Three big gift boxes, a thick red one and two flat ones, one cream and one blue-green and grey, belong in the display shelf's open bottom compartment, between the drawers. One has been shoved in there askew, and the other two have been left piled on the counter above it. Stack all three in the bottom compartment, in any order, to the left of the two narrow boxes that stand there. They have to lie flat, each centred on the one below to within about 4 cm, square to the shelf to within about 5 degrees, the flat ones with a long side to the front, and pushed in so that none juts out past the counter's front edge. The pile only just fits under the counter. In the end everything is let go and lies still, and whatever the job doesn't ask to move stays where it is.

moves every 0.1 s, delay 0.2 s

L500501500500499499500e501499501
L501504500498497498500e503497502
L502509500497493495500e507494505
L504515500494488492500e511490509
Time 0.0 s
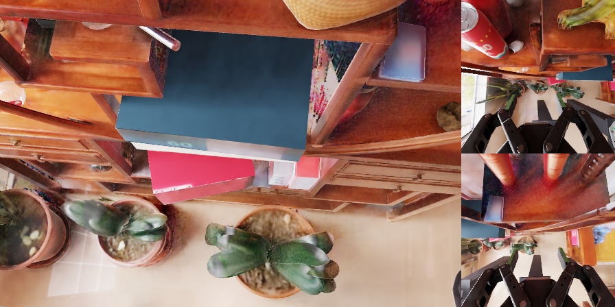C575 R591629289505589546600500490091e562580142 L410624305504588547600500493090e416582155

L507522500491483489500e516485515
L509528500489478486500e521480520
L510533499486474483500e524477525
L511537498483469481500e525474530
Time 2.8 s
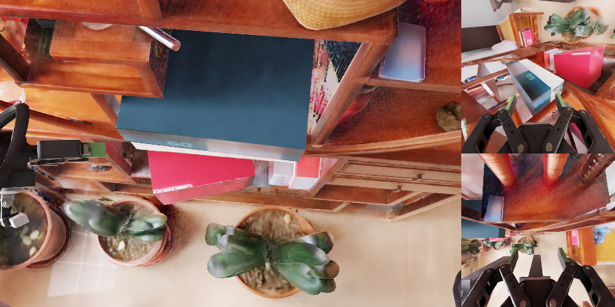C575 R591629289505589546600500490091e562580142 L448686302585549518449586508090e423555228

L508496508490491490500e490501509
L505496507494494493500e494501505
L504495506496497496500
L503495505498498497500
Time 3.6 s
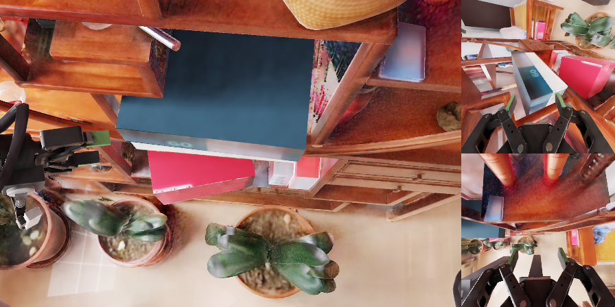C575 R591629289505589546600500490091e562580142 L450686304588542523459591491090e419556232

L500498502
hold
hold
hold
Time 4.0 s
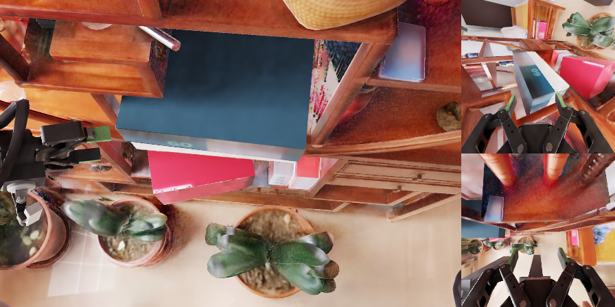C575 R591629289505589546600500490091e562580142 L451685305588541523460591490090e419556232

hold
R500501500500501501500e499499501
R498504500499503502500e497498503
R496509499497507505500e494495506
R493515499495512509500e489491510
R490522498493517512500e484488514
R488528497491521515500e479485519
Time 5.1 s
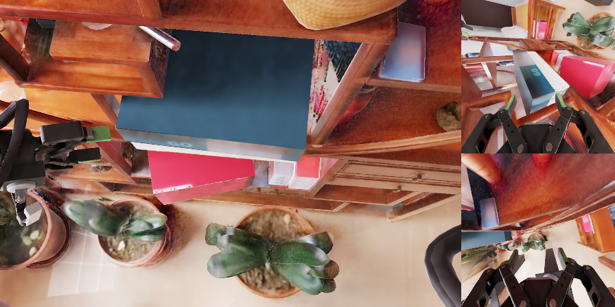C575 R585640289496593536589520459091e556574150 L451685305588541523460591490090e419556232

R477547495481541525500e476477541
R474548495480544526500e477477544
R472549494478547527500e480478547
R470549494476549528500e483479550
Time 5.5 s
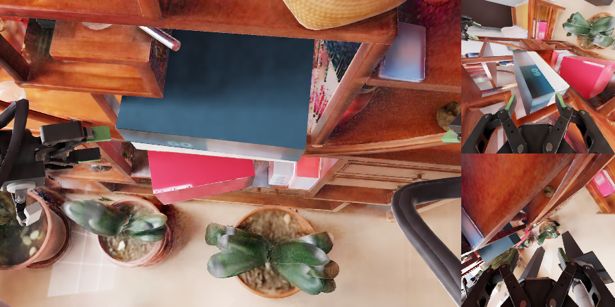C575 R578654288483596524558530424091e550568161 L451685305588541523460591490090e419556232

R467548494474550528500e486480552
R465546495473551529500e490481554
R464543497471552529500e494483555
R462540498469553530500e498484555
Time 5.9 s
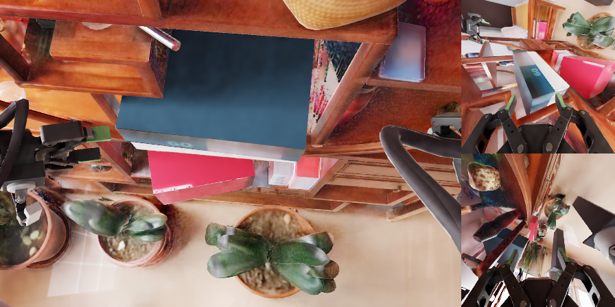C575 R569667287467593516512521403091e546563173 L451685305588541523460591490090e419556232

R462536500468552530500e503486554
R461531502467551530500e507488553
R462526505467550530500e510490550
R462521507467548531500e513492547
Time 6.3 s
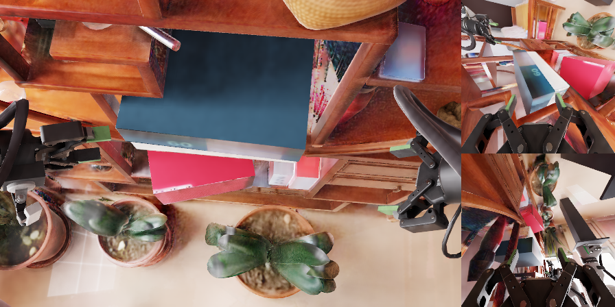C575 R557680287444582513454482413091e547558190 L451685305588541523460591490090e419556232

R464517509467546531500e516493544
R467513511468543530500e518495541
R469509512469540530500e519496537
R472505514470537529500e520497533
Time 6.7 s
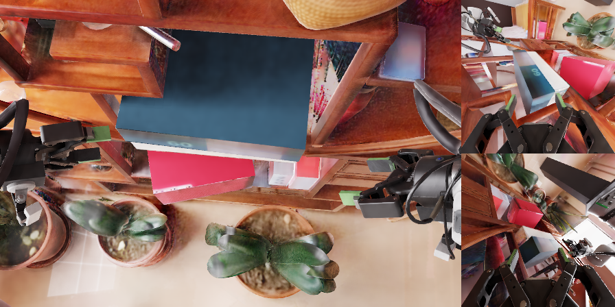C575 R548685289430569519434447447091e551557201 L451685305588541523460591490090e419556232

R475502514472534528500e520498529
R479499514475530526500e519499524
R482497514478527524500e517500520
R485496513481523521500e515500516
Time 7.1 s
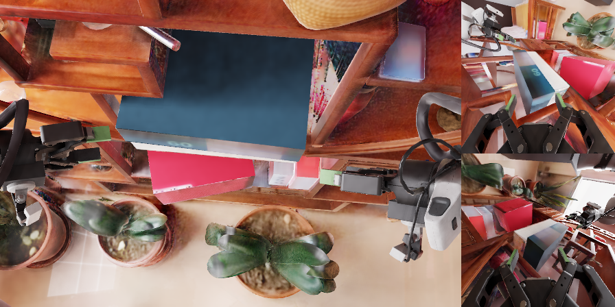C575 R540687293421555529441420488091e556556210 L451685305588541523460591490090e419556232

R488495511484519518500e512500513
R491495508487514514500e509500509
R494495506491510511500e504500506
R496496504495506507500e501500503
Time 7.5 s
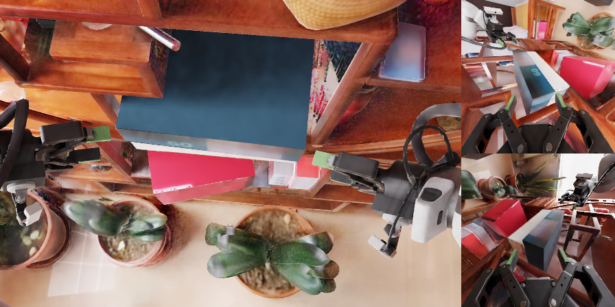C575 R537687296419545537457411514091e562556215 L451685305588541523460591490090e419556232

R498496503497504505500
R499495502498503503500
R499495502499502502500
R498495502
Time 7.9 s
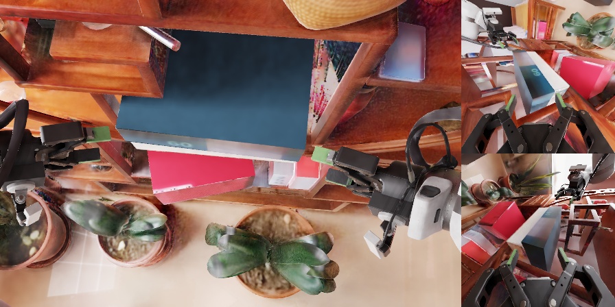C575 R536687297418543538461410518091e563556216 L451685305588541523460591490090e419556231

R499496501
R500497501
R501498500
hold
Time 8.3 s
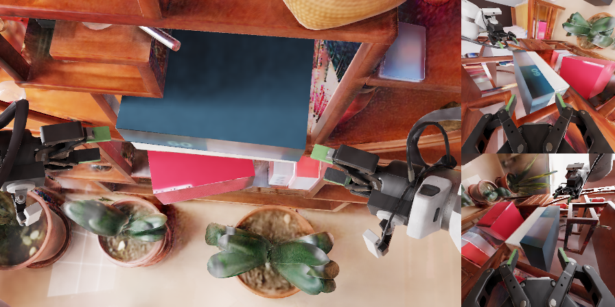C575 R536686297418542539463409519091e563556216 L451685305588541523460591490090e419556231

hold
hold
hold
R500501498
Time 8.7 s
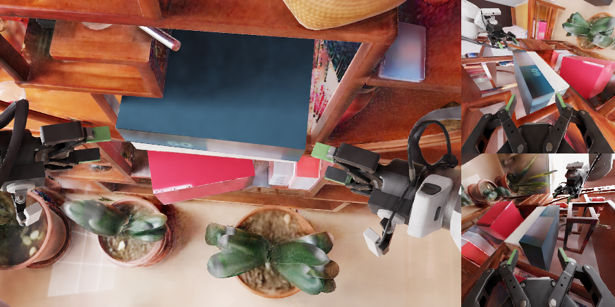C575 R536686298418542539462409519091e562556216 L451685305588541523460591490090e419556231

hold
hold
hold
hold
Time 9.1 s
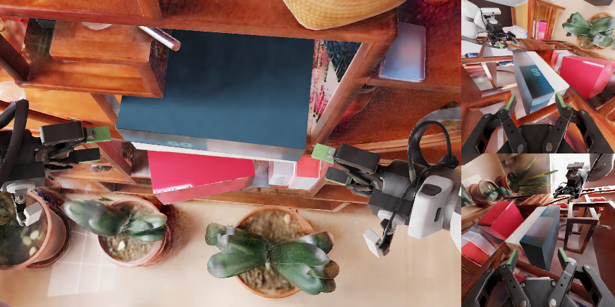C575 R536686297418543539462409519091e561556216 L451685305588541523460591490090e419556232

hold
R498503510502506504490 L502503512502493497490
R496506520504512507490 L503506524503486493490
R494510527505516509482 L504509535504480490481
R493515530506517509490 L505514540504477489490
R493516525504513507492 L507515534503481492491
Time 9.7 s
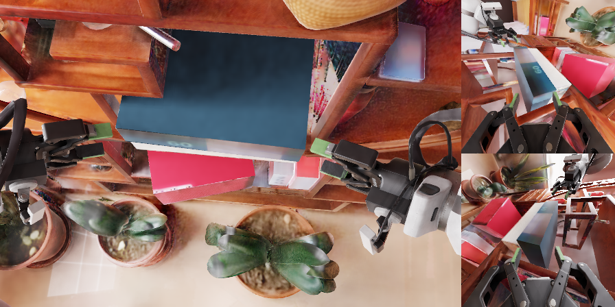C575 R536685302421537548468407520078e564556217 L451685309587537532465593490079e417556233

R492514520502509504500 L508514526501487495500
R491511518501505502500 L509511520499491497500
R490508517500504500500 L509508519499493499500
R487506512500501500500 L511505515499496499500
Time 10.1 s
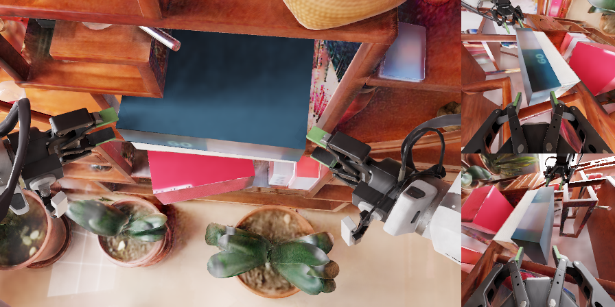C575 R534687308426530560478404520070e574557223 L453687316584529546474596487070e410558238

R485505506500498500500 L514504511
R484505502500497500500 L515504507499499499500
R484504501500497500500 L517504505499500498500
R485502502500497500500 L519500505
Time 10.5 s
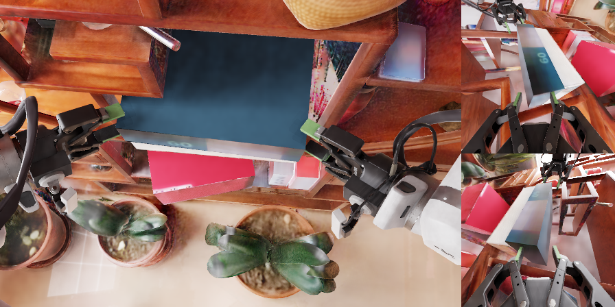C575 R531687309425528560480404520070e576558224 L455687317584528547475596487070e410558239

R483499502501496501500 L521498505499501497500
R483499490501494501500 L520497493499504497500
R483499479501492501500 L518497482499506497500
R483499467501490501500 L517497470499509497500
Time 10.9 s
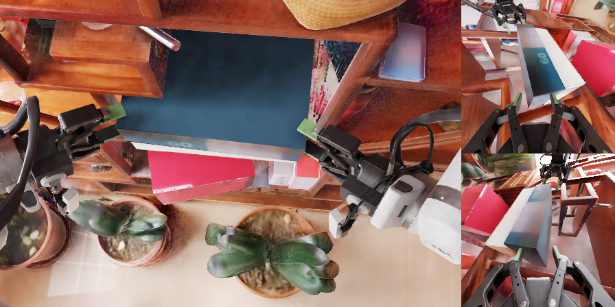C575 R531687309425528560480404520071e575558224 L456687317584528546475596487070e410558239

R483499456501488501500 L516497458499511496500
R482500447500486501500 L514497451499512496500
R482500443500485500500 L513498448498512496500
R482500442500485501500 L513498447498512497500
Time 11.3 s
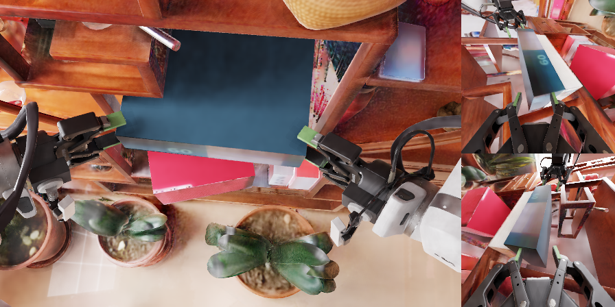C575 R530687304423528558479404518071e572557222 L456687310587528541474596489070e411557237

R483500441499485501500 L513498447498512497500
R484501450499487501500e478498487 L512499455498510497500
R486502459499489501500 L511500464499508498500
R488503470499491500500 L510501476499505498500
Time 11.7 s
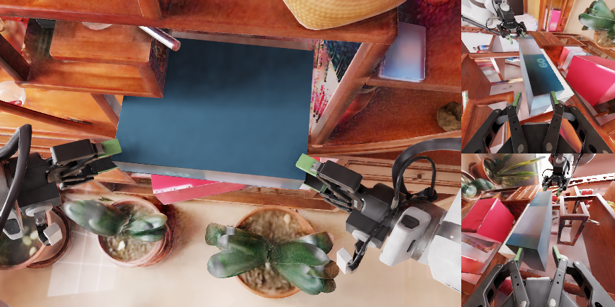C575 R529687292419528552477404516071e566556219 L455687298590528533473596491070e413557235

R490504477499492500500 L508503484499504499500
R495505484499494500500 L502504492499501499500
R501505490499496500500 L496504497499499500500
R507504496499498499500 L490505502499498501500
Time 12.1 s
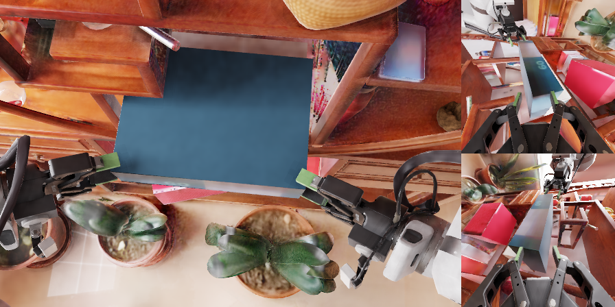C575 R529688288418529550476404516071e563556217 L454687295591528531473596492070e414556234

R513504501500501498500 L484505507500496502500
R513509503503501505508 L485509510502496495508
R512513503507501511508e619524541 L488513511505496488508
R511517505511501517514e660545551 L492518513507496482515
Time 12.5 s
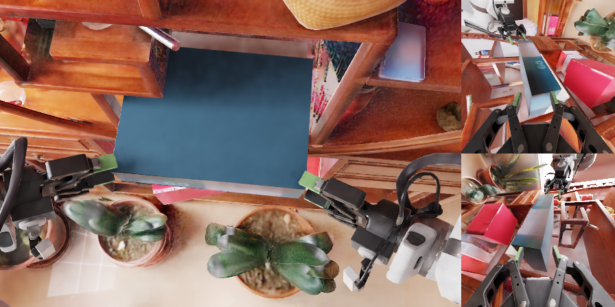C575 R532688288419530551476404517072e569557219 L452688295590528533473596491071e409557235

R509520510513502522508e680569554 L495521516509495477507
R505522514512503523510 L498522521508495477511
R498524515509503522500 L500522524508494479500
R491522518507503516500 L503518528505494485500
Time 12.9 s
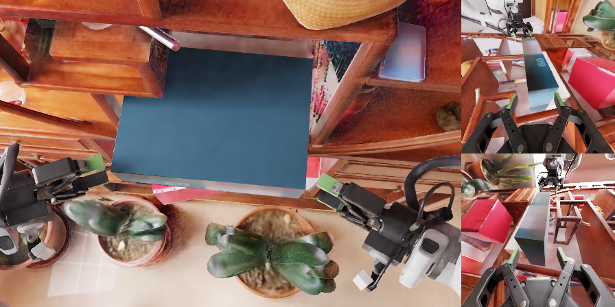C575 R537689289417514554487401507087e593563226 L450690296593512536488599497086e392564243

R490519521504503509500 L506514530503494491500
R489515521503502503500 L508510529502495495500
R490513520 L509508529501495498500
R491512514 L508507524500496500500
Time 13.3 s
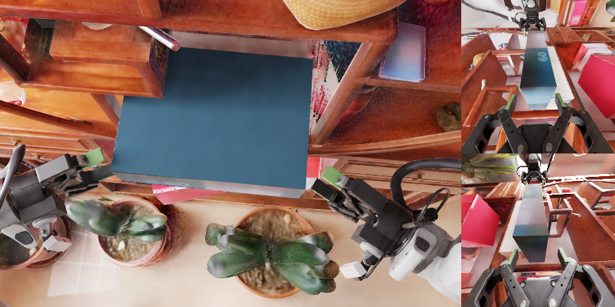C575 R536692295420498559503400501091e617577232 L451693301592499540501600501090e374575250

R487511510500499497500 L512507519499496501500
R485512507500499497500 L514507516499497501500
R484512505500500497500 L515507514499497501500
R486513503500499497500 L513507511
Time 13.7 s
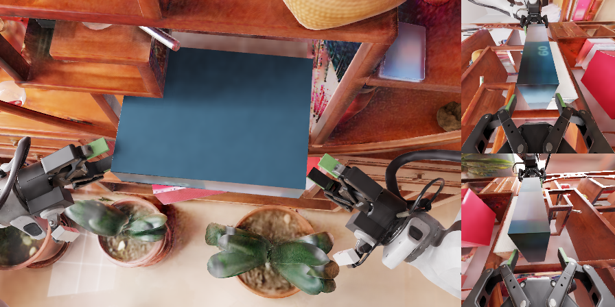C575 R534692299421498561503400501091e619580234 L454693305591498542502600502090e373578252

R487513502 L512508510
R488513503 L511508510499497501500
R487513504 L512508510499497501500
R486512504500500497500 L513507510499497501500
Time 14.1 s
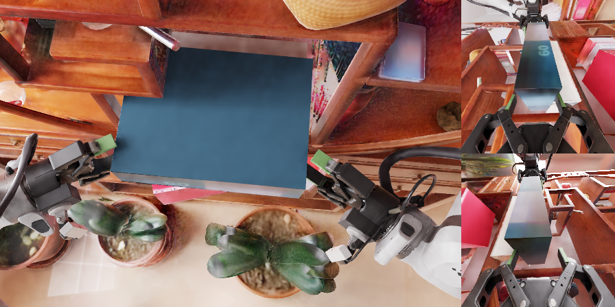C575 R532692301421498561503400501091e618580236 L457693307590498543501600502090e374578254

R485512502 L512507509
R485511500 L509507508
R486510498500497498500 L507507507
R486510497500497499500 L505508507
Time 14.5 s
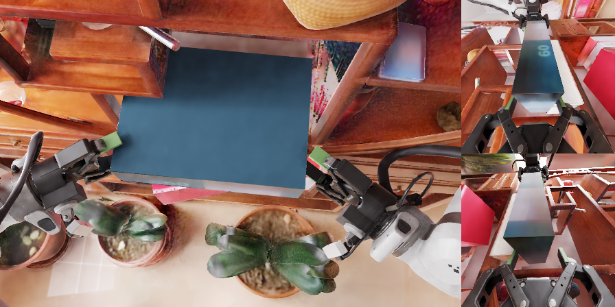C575 R532692302422499563502400501091e618581237 L459693307590497543501600503090e374579254

R486510497500497499500 L505508506
R486510497500497499500 L505506505
R487509497500497499500 L503504504
R487509497500497499500 L501502504
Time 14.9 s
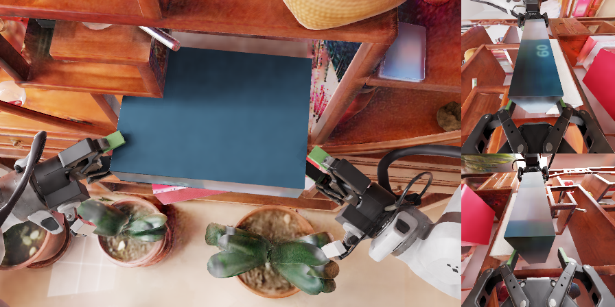C575 R531693302422499563502400501091e619581237 L460694308589499545500600502090e374579255

R489507497 L499501503
R491506497 L499500502
R493506497
R498504499
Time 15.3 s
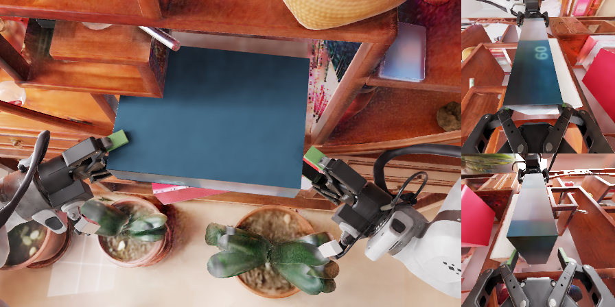C575 R528694302421499561502400501091e620583238 L460695309589499545501600502090e373580256

R505503502
R508501503
R508500502
R507500501
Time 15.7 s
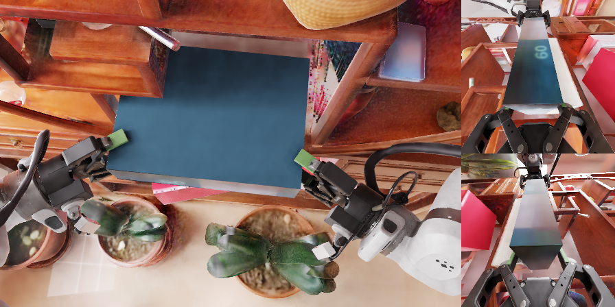C575 R526695301420499560501400501091e620585240 L460695309589499545501600502090e373580256

R506500499
R504499499
R502499498
R500498497
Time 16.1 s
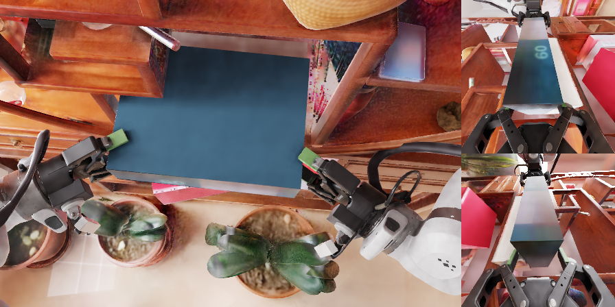C575 R528695302421500561501400501091e620585239 L460695309589499545501600502090e373580256

R499498497
R499498497
R499498497
R500498498
R500498499
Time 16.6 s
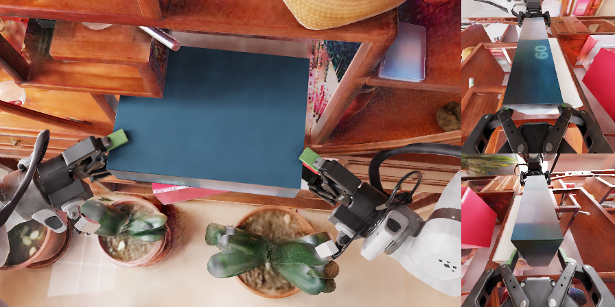C575 R528695302421500561501400501091e620585239 L460695309589499545501600502090e373580256

hold
hold
hold
hold
hold
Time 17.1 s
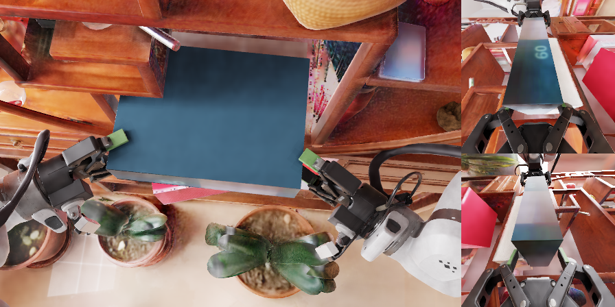C575 R528695302421500561500400501091e620584239 L460695309589499545501600502090e373580256

hold
hold
hold
hold
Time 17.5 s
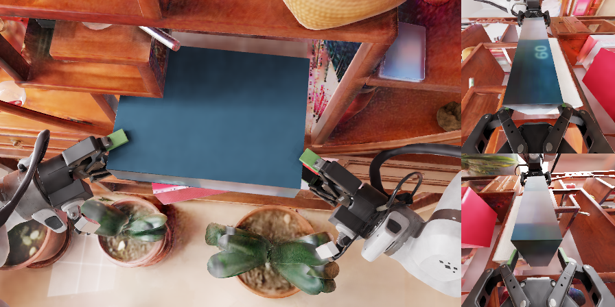C575 R528695302421500561501400501091e620584239 L460695309589499545501600502090e373580256

hold
R499500500500500500460 L500500500500500500460
R499500500500500500460 L500500500500500500460
R499500500500500500460 L500500500500500500460
R499499500500500501460 L499501499499500500460
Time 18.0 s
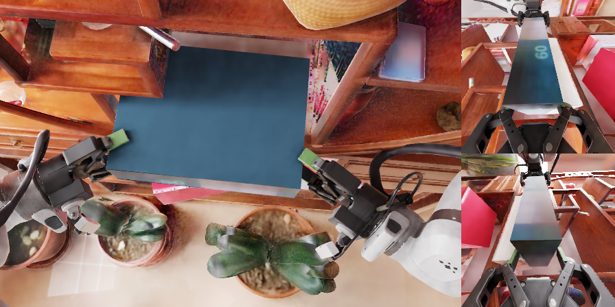C575 R528695302421500561500400501077e620584239 L460694309589498545501600502079e373580256

R496497500501499501460 L500500500500500500460
R496496500501499501460 L500499500500500500460
R496496500501499501460 L500499500500500500460
R496496500501499501460 L501499500500500500460
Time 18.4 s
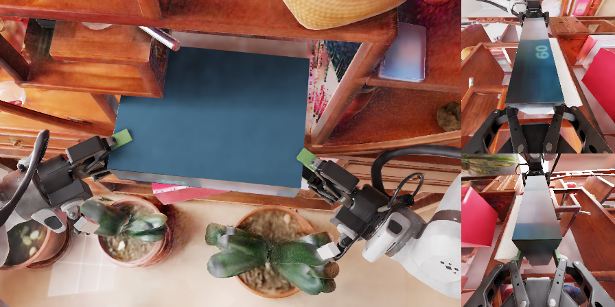C575 R529696301421501561500400501070e620584239 L460695309589499545500600501071e373580256

R496496500
R496496500
R496496500
R496496500
R496496496 L500499495500501499490
R496496492501498501490 L500499492
R496496489501497501490 L500499489500502499490
R496496490501497501490 L500499489
R496496488 L501498486500503499490
R497496487 L502498484500504499490
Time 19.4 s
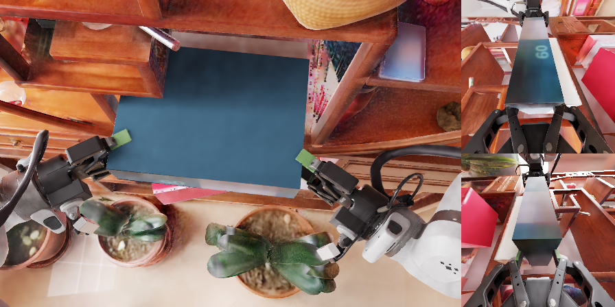C575 R528696301420501561500400501070e620584239 L459695309589499546500600501071e373580255

R498496485500497501490 L502498482500504499490
R498496484500497501490 L503498481500505499490
R499497487 L503498483501504499490
R500497490 L504498485501504499490
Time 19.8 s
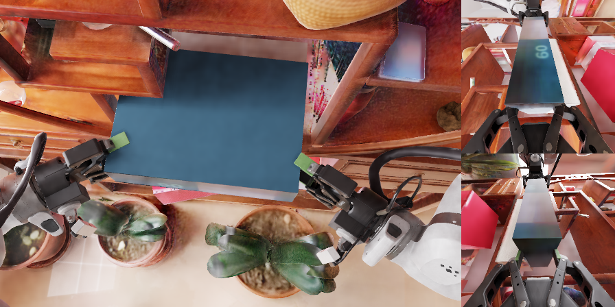C575 R528695298419500559500400501070e620584238 L458695307589500545500600501071e373579255

R501497493 L504498487501504499490
R501497494 L505498488501504499490
R501497495 L505498489501504499490
R501497495 L505498489501503499490
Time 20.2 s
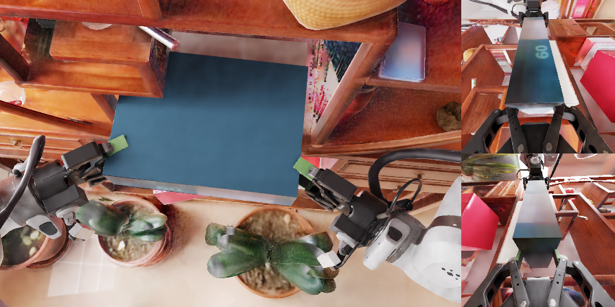C575 R527695297419500558500400501070e620583238 L458695306589500545500600501071e373579254

R501497496 L505498491501503499490
R501497497 L504498493
R500498499 L504498495
R500498501 L503498497
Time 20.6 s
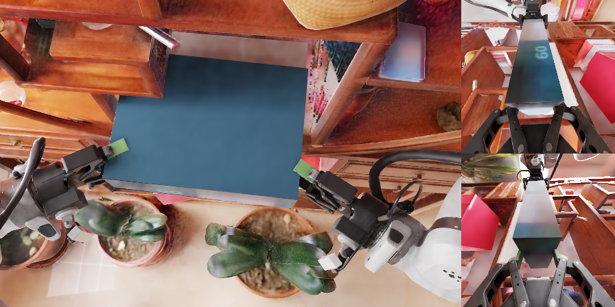C575 R527695296418501558500400501070e620583238 L459695304590500543500600501071e373579254

R500498502 L503498498
R500498502 L503498499
R500498502 L503498499
R499498502 L503498499
R499498502 L503498499
R499498502 L503498499
R499498502 L503498500
R499498502 L503498500
R499498502 L503498500
R499498502 L503498500
R499498502500501501522 L503498500500500499520
R499498502500501501522 L503498500500500499520
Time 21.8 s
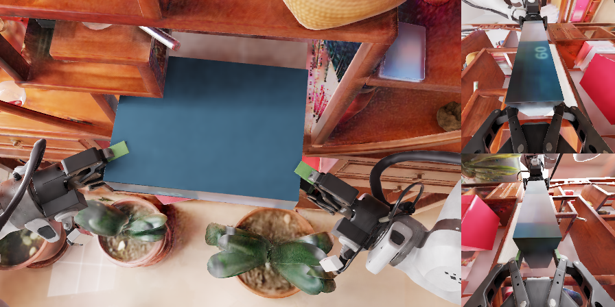C575 R528695296418501557500400501070e619582237 L459695303591500542500600501071e373579254

R499499502500501501522 L503498500500500499520
R501502502499501500513 L501498501500500499514
R504506503 L497500505500499500505
R507507505 L493502508
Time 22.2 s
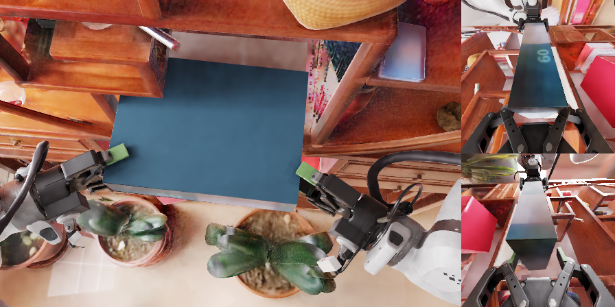C575 R526693295418498557502400500091e619582237 L461694301592499540501600501091e373579254

R507507505 L493502508
R507507505 L494502507
R507507505 L495502506
R507507504 L496502504
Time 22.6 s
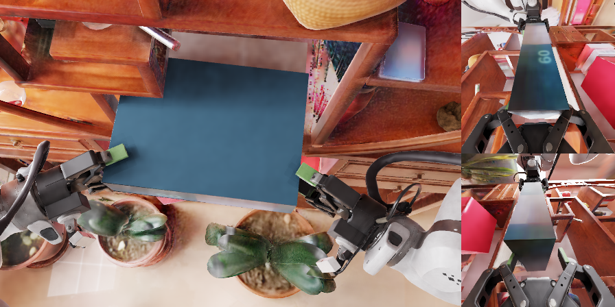C575 R526693295418498557502400499091e619582237 L460694302592499540501600502090e374579254

R505506503 L497501502
R503505502 L498501501
R500504506 L497501505499498499500
R497504509500502499500 L496501509
